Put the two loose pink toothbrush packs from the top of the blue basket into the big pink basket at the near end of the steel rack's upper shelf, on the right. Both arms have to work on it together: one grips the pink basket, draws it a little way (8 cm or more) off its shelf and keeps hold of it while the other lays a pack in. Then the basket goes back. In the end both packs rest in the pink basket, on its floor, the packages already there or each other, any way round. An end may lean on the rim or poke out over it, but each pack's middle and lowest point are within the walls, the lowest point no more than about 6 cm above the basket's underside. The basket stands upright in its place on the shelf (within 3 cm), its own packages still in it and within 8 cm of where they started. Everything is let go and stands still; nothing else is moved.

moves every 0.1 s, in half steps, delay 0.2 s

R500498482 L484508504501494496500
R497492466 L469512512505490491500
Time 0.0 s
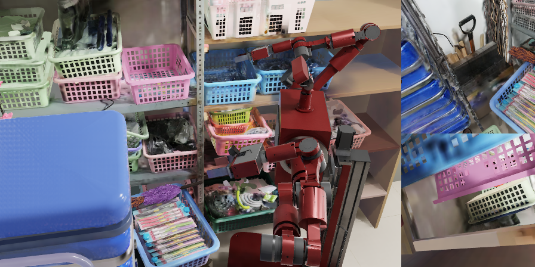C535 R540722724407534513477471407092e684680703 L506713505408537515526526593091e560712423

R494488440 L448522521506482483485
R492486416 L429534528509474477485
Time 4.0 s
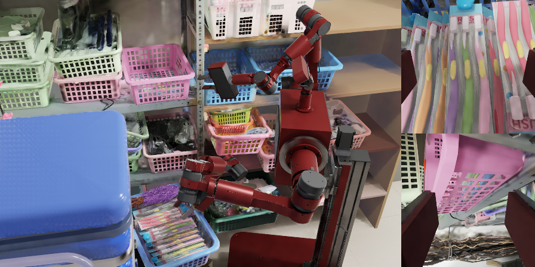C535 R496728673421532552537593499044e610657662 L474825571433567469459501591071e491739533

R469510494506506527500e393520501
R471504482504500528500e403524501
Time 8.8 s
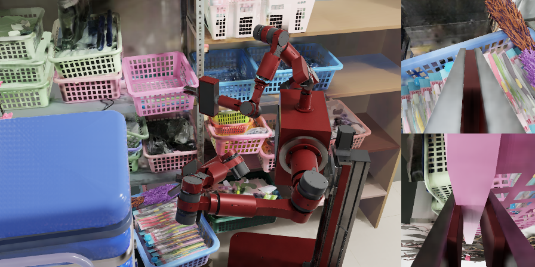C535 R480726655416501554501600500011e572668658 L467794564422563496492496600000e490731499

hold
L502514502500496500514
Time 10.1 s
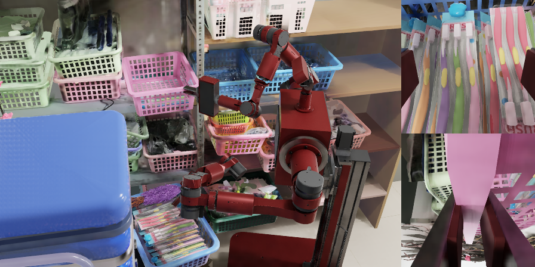C535 R480726655416501554501600500011e572668658 L473824571433567468457501590069e490754528

hold
hold
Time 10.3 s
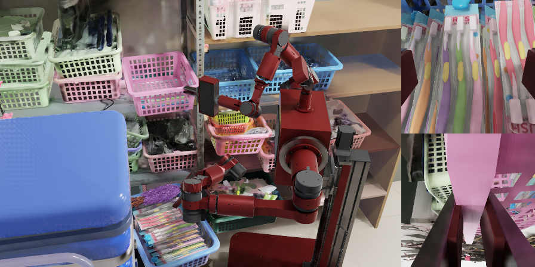C535 R480726655416501554501600500011e572668658 L474826571434567467456501590070e490757528

L495512495
L492524487
L487538480500496500500
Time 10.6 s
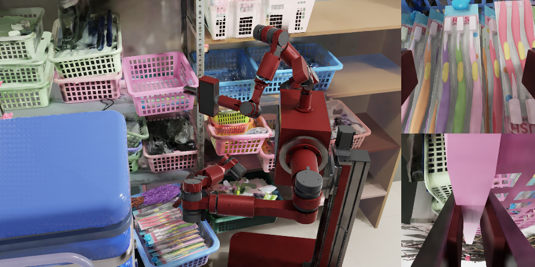C535 R480726655416501554501600500011e572668658 L473826571434567467456501590070e490757527

L484550474e502548471
L487546478e504550473
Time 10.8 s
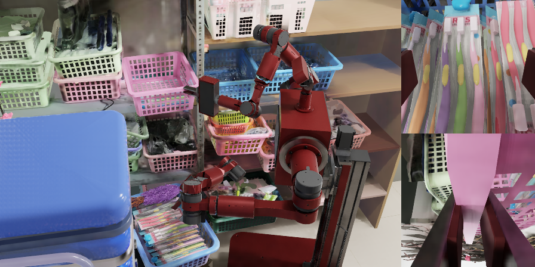C535 R480726655416501554501600500011e572668658 L472829570434567467456501590070e490759526

L490540483
L490536489
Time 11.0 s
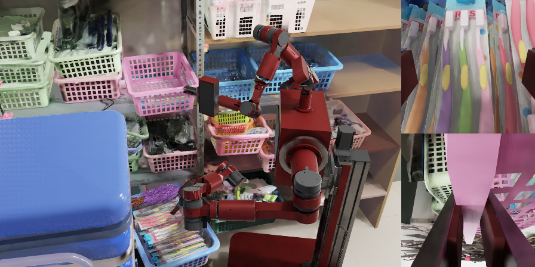C535 R480726655416501554501600500011e572668658 L471835567434567466455500589070e490764523

L491534493
L493528495
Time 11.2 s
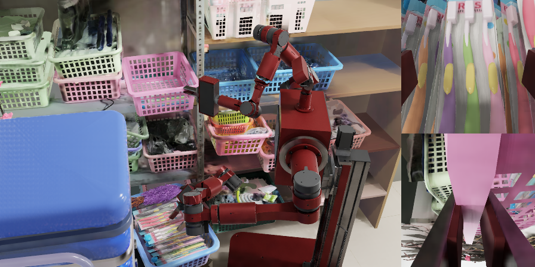C535 R480726655416501554501600500011e572668658 L469838566434567466455500589070e491767521

L494524497e507532491
L496512499500498500460e505526493
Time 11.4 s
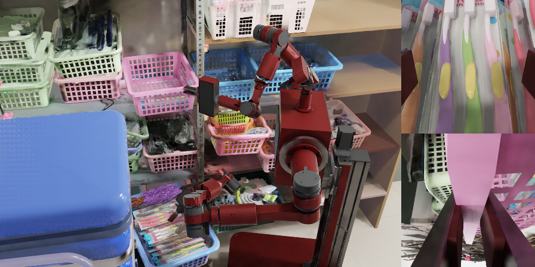C535 R480726655416501554501600500011e572668658 L468842565434567466455500589070e491769521

L500502498500498500460
L502502498500500500460
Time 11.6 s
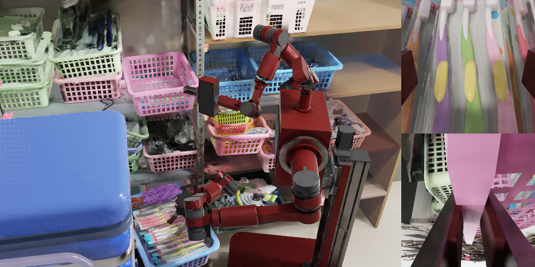C535 R480726655416501554501600500011e572668658 L467844565434567466455500589062e491771520

L502502500500500500460
L500500500500500500460
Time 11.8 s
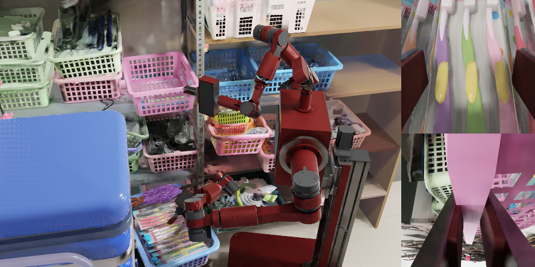C535 R480726655416501554501600500011e572668658 L467844565434567466454499589056e492772520

hold
hold
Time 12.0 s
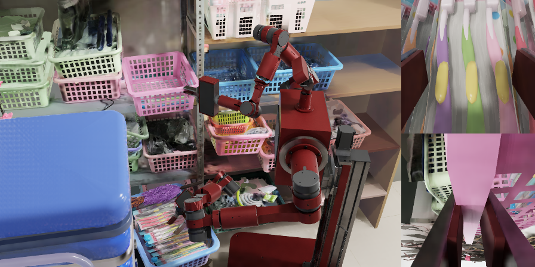C535 R480726655416501554501600500011e572668658 L467844565433567466454499589056e492772520

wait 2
R504500487 L500484498
R507500477 L502468498
R509500464 L500442498
R512500454 L499420496
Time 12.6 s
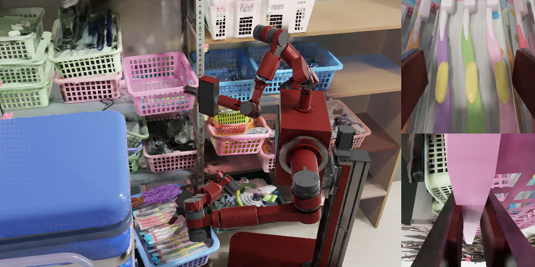C535 R480725654416501555501600500011e572668657 L468843565434567466454500589056e491771519

R511500452 L498398498500508502490
R512500454 L496384503501518504490
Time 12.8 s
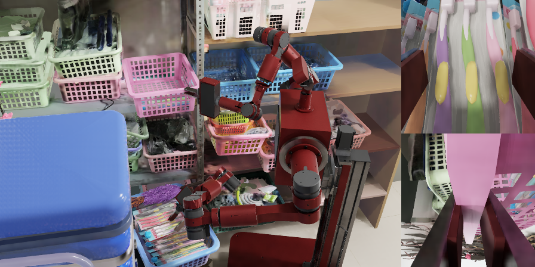C535 R481725650417501555501600500011e573669655 L468836565434567466454500589056e490767518

R509500466 L493380511503534508490
R505500477 L492384517503548510490
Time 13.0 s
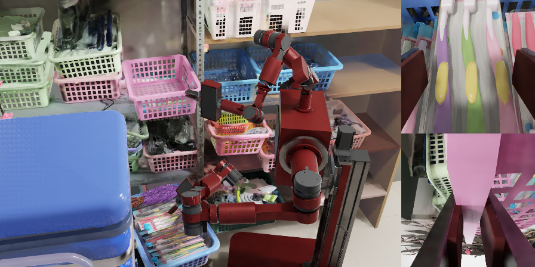C535 R482725645416501555501600500011e574671652 L468824565432567469459500591056e489760516

R503500490 L493388519506554511490
L491392521506556511490
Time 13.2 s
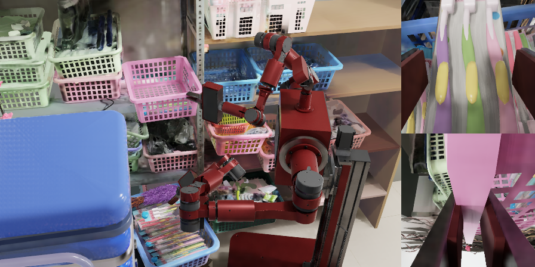C535 R483725641416501555501600500011e574672650 L468812566427565480473500596056e488751511

L493396523506558511490
L493394521506558513490
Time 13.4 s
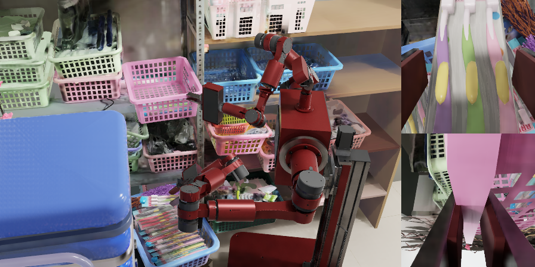C535 R483725640416501554501600500011e575672649 L467800568422563498495497600056e488743501

L493388521508556511490
L496382527508556511490
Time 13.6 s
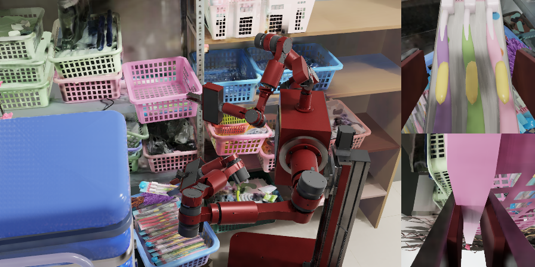C535 R483725640416501554501600500011e575672649 L467790571422560517518496598056e491736488

L500380530505552509490
L498380527505546509490
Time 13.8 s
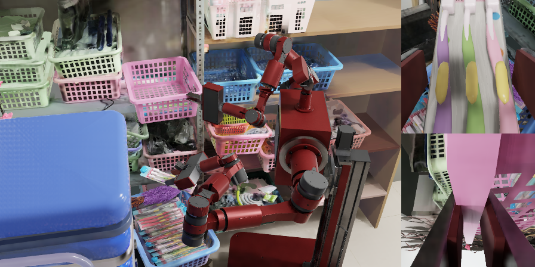C535 R483725640416501554501600500011e575672649 L466778574425556536541495591056e496731474

L500376532505542509490e546456441
L503378534505538507490
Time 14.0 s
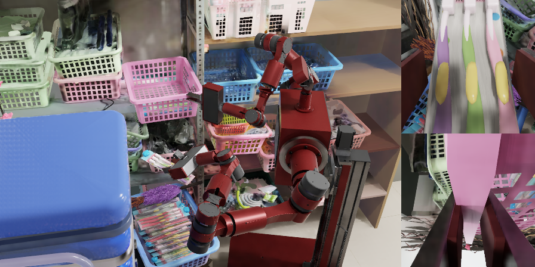C535 R483725640416501554501600500011e575672649 L466765578432553551558496581056e502726463

L505380538505534505490
L509384539505530503490
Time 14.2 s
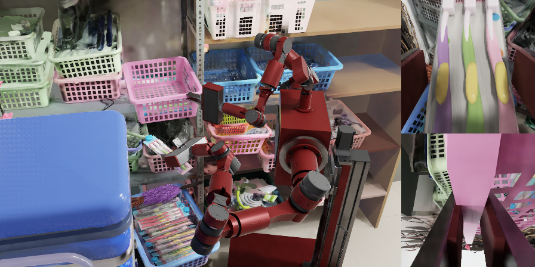C535 R483725640416501555501600500011e575672649 L466752582440550562570497571056e507721458

L507384539505528503490
L510386541503526504490
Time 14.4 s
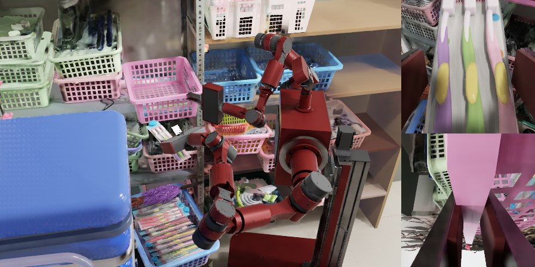C535 R483725640416501555501600500011e575672649 L467740586447548570579498561056e510715457

L509404535503522504490
L506418529503518504490
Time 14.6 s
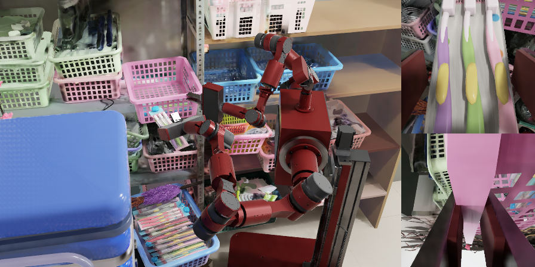C535 R483725640416501555501600500011e575672649 L467727590454547576585499552056e512709458

L507444519502514502490
L506468513502508498490
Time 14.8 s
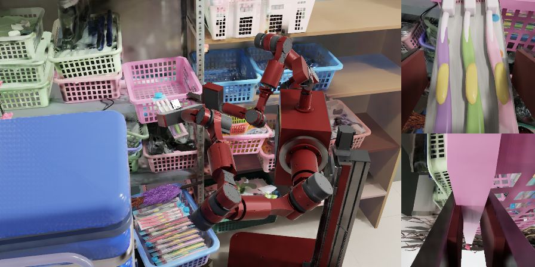C535 R483725640416501555501600500011e575672649 L468717594460545580589500545056e513705461

L503486508
L500496502
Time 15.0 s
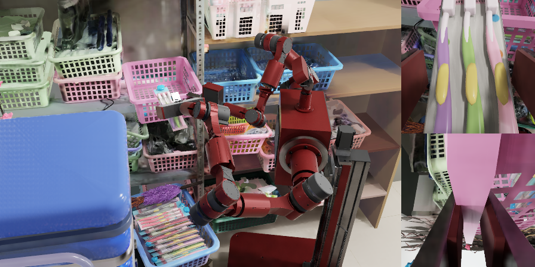C535 R483725640416501555501600500011e575672649 L469711596464544582591500541056e512704463

hold
hold
